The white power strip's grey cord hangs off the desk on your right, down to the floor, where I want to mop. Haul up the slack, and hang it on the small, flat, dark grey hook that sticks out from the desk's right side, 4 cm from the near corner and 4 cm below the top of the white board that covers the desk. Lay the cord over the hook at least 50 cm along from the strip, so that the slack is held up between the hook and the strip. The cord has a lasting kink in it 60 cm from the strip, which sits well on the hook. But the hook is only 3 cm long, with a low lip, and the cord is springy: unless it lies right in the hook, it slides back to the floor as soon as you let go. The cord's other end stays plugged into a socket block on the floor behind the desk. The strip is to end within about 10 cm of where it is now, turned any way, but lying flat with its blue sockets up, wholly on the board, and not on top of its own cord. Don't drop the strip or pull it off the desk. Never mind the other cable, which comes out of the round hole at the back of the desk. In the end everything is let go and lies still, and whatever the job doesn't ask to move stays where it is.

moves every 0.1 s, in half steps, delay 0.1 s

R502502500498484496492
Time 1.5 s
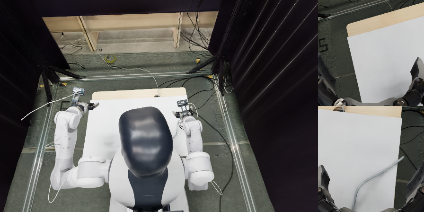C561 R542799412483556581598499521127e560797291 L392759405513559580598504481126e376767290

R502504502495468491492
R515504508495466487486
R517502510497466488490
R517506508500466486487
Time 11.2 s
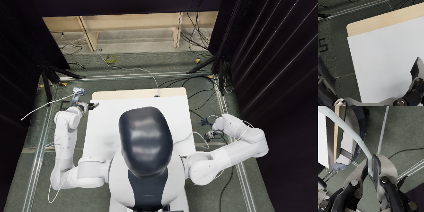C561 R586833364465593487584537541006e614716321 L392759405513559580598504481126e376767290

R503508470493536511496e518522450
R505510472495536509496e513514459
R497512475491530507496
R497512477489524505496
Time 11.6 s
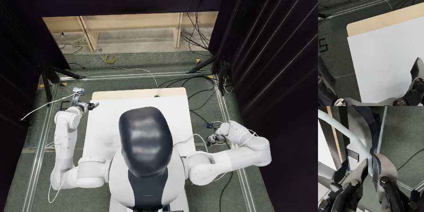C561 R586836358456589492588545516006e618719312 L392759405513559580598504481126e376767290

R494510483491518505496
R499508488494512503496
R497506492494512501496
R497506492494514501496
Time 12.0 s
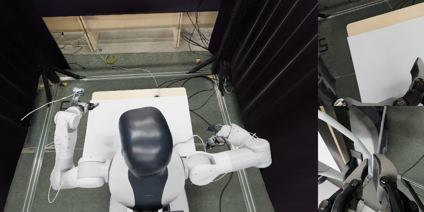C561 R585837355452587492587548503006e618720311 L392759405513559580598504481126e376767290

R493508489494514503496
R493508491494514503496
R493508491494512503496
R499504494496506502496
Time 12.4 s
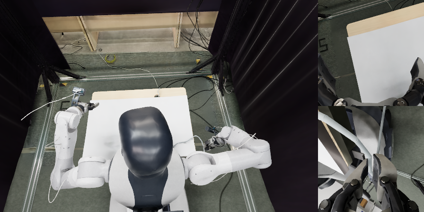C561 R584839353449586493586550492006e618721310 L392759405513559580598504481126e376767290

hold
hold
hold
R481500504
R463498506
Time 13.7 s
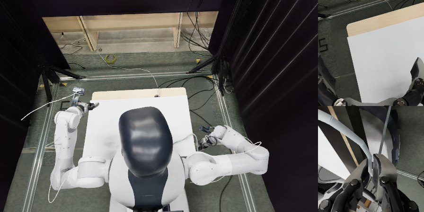C561 R572840355448585493586551490006e619730307 L392759405513559580598504481126e376767290

R498512504
R498514504
R500510504
R502504502
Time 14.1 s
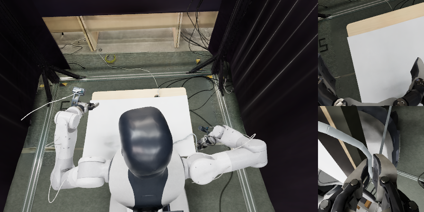C561 R572843356449586492586551490006e618727313 L392759405513559580598504481126e376767290

hold
hold
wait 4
R500498502500500500516
R500498502500500500516
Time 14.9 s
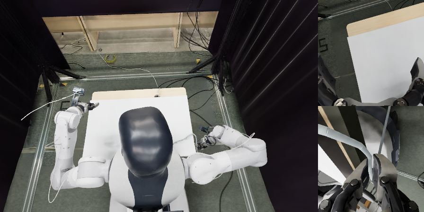C561 R572843356449586492586550490007e618727314 L392759405513559580598504481126e376767290

R500500502500500500512
hold
hold
hold
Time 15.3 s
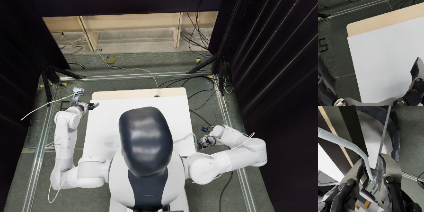C561 R572843356449586492586550490020e618727313 L392759405513559580598504481126e376767290

hold
R510482501
R520464502
R525456507
R523452513
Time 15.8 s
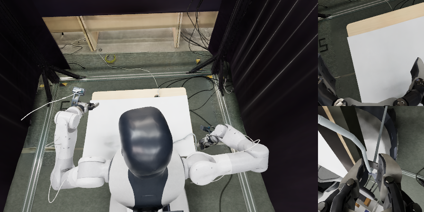C561 R575839356449586491586550490020e619727308 L392759405513559580598504481126e376767290

R550438506500500498517
R561428499498500498517
R568424500500500496524
R571424498500500496516
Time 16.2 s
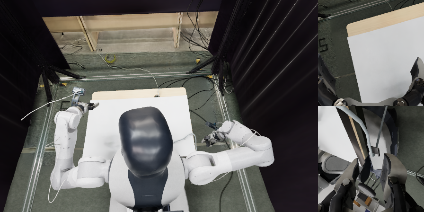C561 R583825357448585493585552490038e617713311 L392759405513559580598504481126e376767290

R545456497498500498509
R518488500
hold
hold
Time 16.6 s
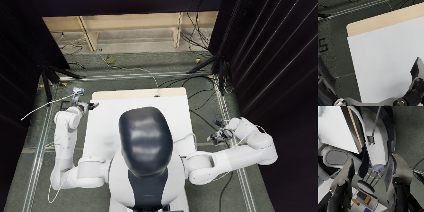C561 R590818357449586492586550490050e615705311 L392759405513559580598504481126e376767290

hold
hold
hold
hold
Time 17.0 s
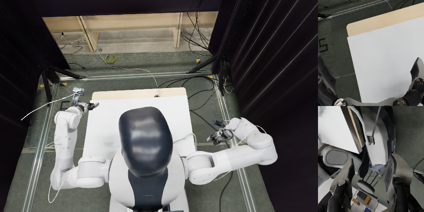C561 R590818357449585492586550490050e615705311 L392759405513559580598504481126e376767290

hold
hold
hold
hold
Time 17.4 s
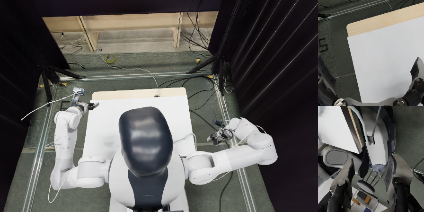C561 R590818357449585492586551490050e615705311 L392759405513559580598504481126e376767290

hold
hold
hold
hold
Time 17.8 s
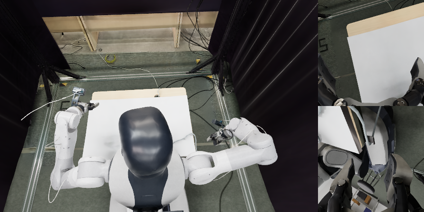C561 R590818357449585492586551490050e615705311 L392759405513559580598504481126e376767290

done
